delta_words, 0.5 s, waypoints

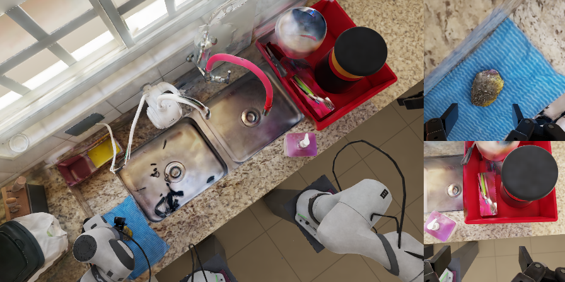R 562 752 254, -14 97 22, 86 0 51, 88. L -353 1141 -192, -2 100 -6, 13 6 99, 74. Camera 1214, 0 99 16, 100 0 0

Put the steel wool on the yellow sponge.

R right 0 open 1 L left 9 up 3 away 3 tipaway 1 cw 1 tipleft 1 open 1
